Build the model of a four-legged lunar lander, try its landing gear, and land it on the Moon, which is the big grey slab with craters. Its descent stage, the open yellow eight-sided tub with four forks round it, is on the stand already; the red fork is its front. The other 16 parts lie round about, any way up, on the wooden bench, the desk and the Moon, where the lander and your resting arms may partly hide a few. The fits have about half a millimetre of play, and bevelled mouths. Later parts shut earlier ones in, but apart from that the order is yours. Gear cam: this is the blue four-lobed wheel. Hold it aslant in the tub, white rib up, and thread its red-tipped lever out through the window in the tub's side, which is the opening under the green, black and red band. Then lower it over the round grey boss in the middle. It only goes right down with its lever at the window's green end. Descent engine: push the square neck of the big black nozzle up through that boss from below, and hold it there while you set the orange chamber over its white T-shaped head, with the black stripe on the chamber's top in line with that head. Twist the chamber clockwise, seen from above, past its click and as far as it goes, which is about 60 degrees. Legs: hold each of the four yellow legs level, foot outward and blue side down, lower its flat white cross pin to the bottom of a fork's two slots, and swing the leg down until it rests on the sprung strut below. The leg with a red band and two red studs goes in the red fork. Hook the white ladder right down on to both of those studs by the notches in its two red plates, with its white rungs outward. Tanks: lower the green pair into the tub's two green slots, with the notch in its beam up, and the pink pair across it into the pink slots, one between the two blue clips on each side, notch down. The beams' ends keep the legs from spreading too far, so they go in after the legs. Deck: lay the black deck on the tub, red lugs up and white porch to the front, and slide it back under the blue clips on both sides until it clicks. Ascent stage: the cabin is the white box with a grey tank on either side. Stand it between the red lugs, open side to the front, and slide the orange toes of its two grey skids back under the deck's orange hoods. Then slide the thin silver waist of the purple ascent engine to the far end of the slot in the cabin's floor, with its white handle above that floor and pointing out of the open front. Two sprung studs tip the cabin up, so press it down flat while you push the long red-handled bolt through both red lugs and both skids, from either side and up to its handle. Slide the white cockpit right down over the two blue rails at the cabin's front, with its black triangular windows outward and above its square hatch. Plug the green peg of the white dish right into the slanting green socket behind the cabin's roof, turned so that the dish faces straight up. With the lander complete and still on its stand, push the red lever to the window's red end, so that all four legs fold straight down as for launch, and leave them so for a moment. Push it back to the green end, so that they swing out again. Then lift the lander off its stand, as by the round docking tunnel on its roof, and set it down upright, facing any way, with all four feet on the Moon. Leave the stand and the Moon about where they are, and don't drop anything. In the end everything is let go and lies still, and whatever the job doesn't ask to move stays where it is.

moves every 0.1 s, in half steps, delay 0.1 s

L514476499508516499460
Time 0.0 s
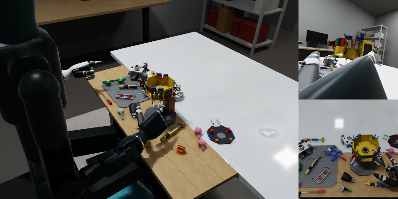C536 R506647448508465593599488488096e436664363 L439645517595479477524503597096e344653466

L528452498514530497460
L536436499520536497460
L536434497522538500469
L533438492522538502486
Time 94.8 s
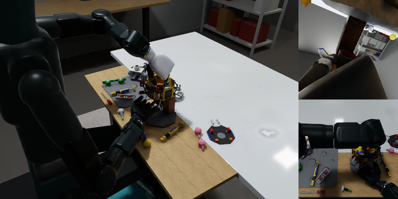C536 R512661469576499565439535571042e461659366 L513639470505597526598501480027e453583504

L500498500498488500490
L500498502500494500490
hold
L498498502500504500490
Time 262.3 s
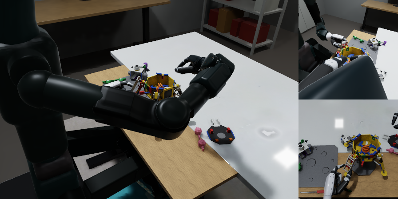C536 R527610452428542555558493581005e515597367 L483650478595479476524499597031e369658482

R476526532476482472500
R474526532476482472505
R474524532478484472505e505456538
R476526532478484472505e505452538
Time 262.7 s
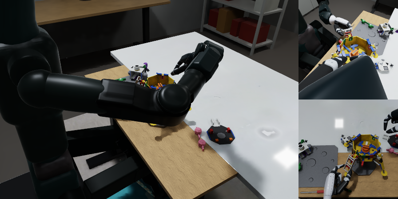C536 R523617457433564538548498588005e516593374 L483650478595479476524499597031e369658482

R484518531480484468505
R484512533482486467505
R477518534484484467505
R475520534484482467505e497460542
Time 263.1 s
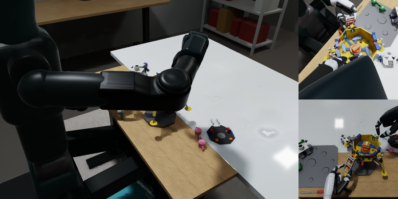C536 R521624461446582521540503592004e516586381 L483650478595479476524499597031e369658482

R477520534486482467505e495454542
R483510535489482463505
R479506539493482463505
R473512538495480466505
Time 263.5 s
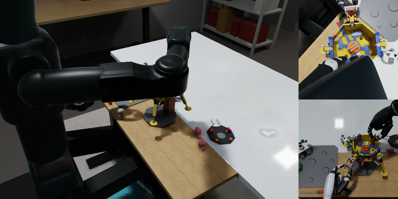C536 R518629466466594507530504595004e516580389 L483650478595479476524499597031e369658482

R471512534496480472505e491472539
R474510532496482474505e489468535
R484510527500486476505
R482514525501488482505
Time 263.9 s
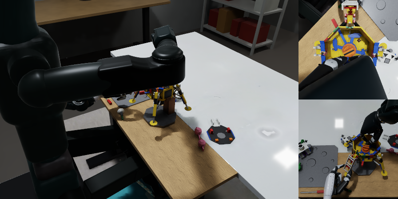C536 R514633471485599500520503598004e514576395 L483650478595479476524499597031e369658482

R487516513499492492505
R492518505500496498505
R496520502500500500505
R498524498498500500505e500500502
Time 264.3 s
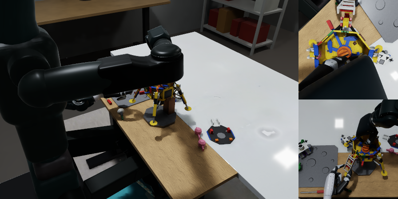C536 R513635473490600500516502599004e514576398 L483650478595479476524499597031e369658482

R498520500500500500505e500498504
R498508502500500500505
R498508500500500500505
R496512496498500500505
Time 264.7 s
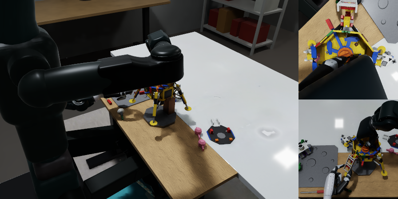C536 R513638473490600499516502599004e514577398 L483650478595479476524499597031e369658482

R496516494498500500505
R496514494498500500505
R496514496498500500505
R496514496498500500505
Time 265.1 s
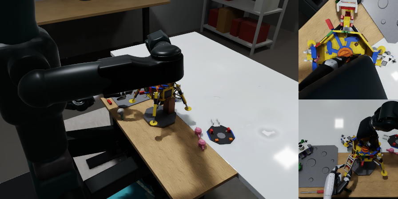C536 R513638473491600500516502599004e514577397 L483650478595479476524499597031e369658482

R496514496498500502505
R496514496498500502505
R496512496498500500505
R496512496498500500505
R496514496498500502505
R496514496498500502505
R496512496498500500505 L504502498498500500490
R496512496498500500505 L510504495496502500490
R496514496498500502505 L510502495
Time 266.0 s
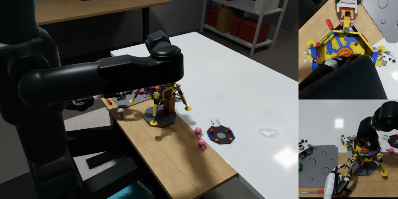C536 R513638473491600500516502599004e514577397 L483650477595480476524499597031e370659482

R496514496498500502505 L512502497
R496512496498500500505 L514502497
R496512496498500500505 L510508497
R496514496498500502505 L506510496
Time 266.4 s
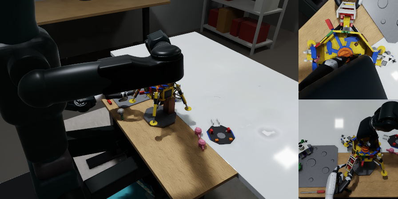C536 R513638473491600500516502599004e514577397 L485651477595479476525500597031e371659481

R496514496498500502505 L500514500
R496512496498500500505 L498512500
R496512496498500500505 L496514500e493502489
R496514496498500502505 L494516502e491500489
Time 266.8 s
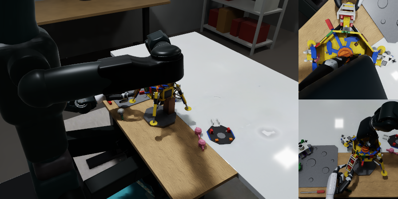C536 R513638473491600500516502599004e514577397 L485653477594478475525500597031e372659480

R496514494496500502505 L494512502
R496514496498500500505 L496508500
R496512496498498500505 L498506500
R496512496498500502505 L498506500
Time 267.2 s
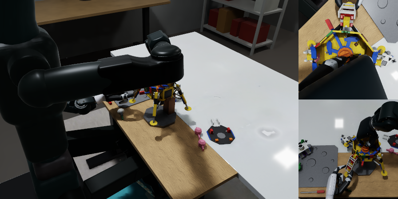C536 R513638473491600500516502599004e514577397 L485654477594478476525500597031e371659479

R496514496496500502505 L498506500
R496514496498500500505 L498506500
R496512496498500502505 L500506500
R496512496498500502505 L500506500
R496514494496500500505 L500504500
R496514494496498500505
R498498500500500500505 L500500500500500500531
R500484502500500500505 L500500500500500500531
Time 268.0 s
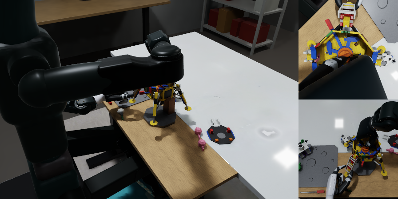C536 R513638473491600500516502599004e514576397 L485654477594478475525500597031e371659479

R498460494504502504505 L500500500500500500518
R497440484505502508505 L502494500500500498506
R507436460513506515505 L481490507
R512444443518510521505 L459492513
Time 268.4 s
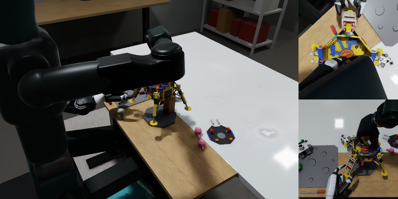C536 R510631471484599503516500599004e514574394 L484655477595479476525501597048e370659479

R518468451513510515505 L465498511
R524484442515512515505 L476498522514502497500
R515484433522510522505 L482490533527504490500
R528502416525516518505 L489486539535506489500
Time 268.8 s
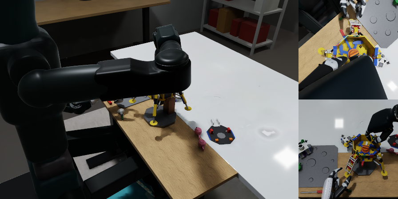C536 R510623463471594516520489597004e516574379 L478654479594478473527495596048e365658482

R543524411523520516505 L499488542537506491500
R531530430513516511505 L504486530527504492500
R531548438508516507505 L504486528523502494500
R526556446512516505505 L502484524523504492500
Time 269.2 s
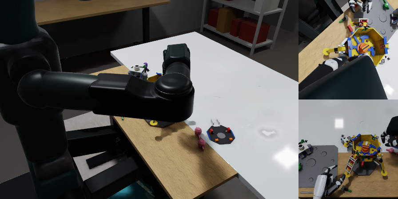C536 R515625451465588533530477592004e515579359 L477653485591481465530474592048e365655492

R522566443512518507505 L500482526525506490500
R520576441508518507505 L500482528527506492500
R516578447504516504505 L500482528527506492500
R512580451504514504505 L500482528527508492500
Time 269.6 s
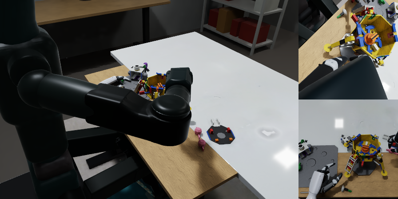C536 R519636443466583544539469587004e512586348 L477652488589483457533458584048e366652499

R505580454504514502505 L500484526527508492500e516472557
R500584452502514502505 L500482526527508492500e516470557
R493582453500512504505 L500482522529510492500
R491580453500510504505 L498482522527510494500
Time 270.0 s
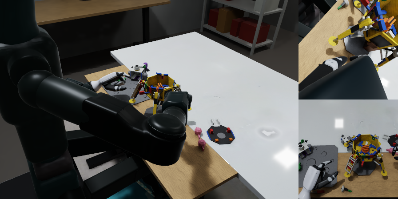C536 R521649436470581551546466582004e508593341 L477650493586488450535442573048e368648508

R489578455500510502505 L496484524527510494500
R487578455498510502505 L496484522527510494500
R490552467498508502505 L496486528531510494500
R493526483498504502505e489520489 L492484529536514495500e515448563
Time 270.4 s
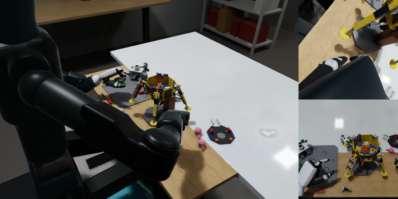C536 R519662429472580553551465579004e505599337 L476648496581496442538428558048e370642516

R500508494498502500505 L490486533538516497500e517438569
R498506496498500500505 L490486531540516497500
R498506496498500500505 L490490533540516499500
R498504498498500500505 L488492531538516501500
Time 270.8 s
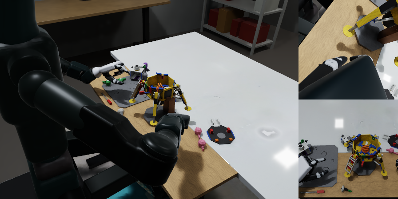C536 R519663428473580554552465578004e504600335 L473648501575512435543416533048e372632526

R500502498500500500505 L485494535538516503500
R500502500500500500505 L484498533538516503500
R500502500500500500505 L483502535540516503500
R500498500500500500505 L483502535540514505500
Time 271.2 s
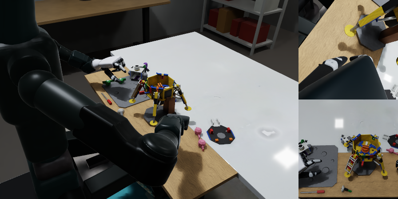C536 R519664428473580553552466578004e503601335 L469650507567532433547412505048e374621535

R500500500500500500505 L483504537538514507500
R502500500500500500505 L481506537538514507500
R500500500500500500505 L479510537538514507500
R500498500500500500505 L479510537538512507500
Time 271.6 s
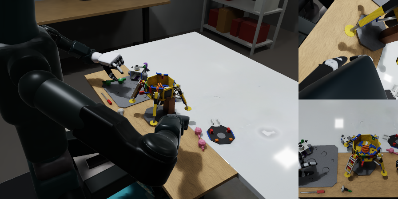C536 R519664428473580553552466578004e503601335 L465654513558553438552418477048e375610541

R500498500500500500505 L477514538537512509500
R500500500500500500505 L477516538537512509500e511442519
R500500500500500500505 L479518539537512509500e515442517
R500500500500500500505 L479518541540514507500
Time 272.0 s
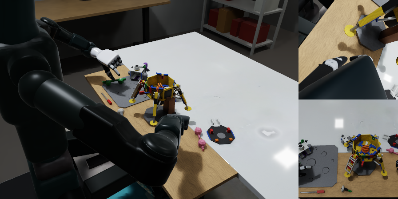C536 R519663428473580553552466578004e503601335 L459660522547574452554433450048e376601544

R500500500500500500505 L483516543540512505500
R500500500500500500505 L483516541538512507500
R500500500500500500505 L483516539536512505500e511456509
R500500500500500500505 L487514537536512503500e513456509
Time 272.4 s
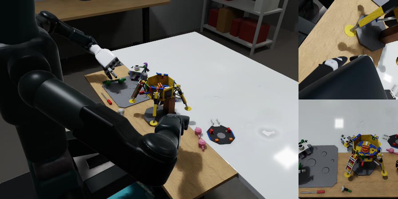C536 R519663428473580553552466578004e503601335 L455664529540586468553450431048e377595546

R500500500500500500505 L489514537540514505500
R500500500500500500505 L495510536538514501500
R500500500500500500505 L500508532536516499500
R500500500500500500505 L500510528536516499500
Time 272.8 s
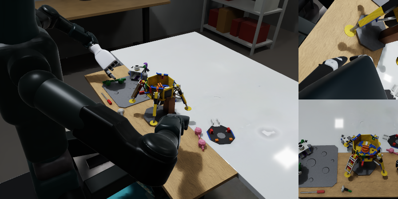C536 R519663428473580553552466578004e503601335 L452669537536593490546473416048e379589547

R500500500500500500505 L508504525534516495500
R500500500500500500505 L513500519535518493500e516476503
R500500500500500500505 L517498513531518490500e518478501
R500500500500500500505 L520494505527518492500
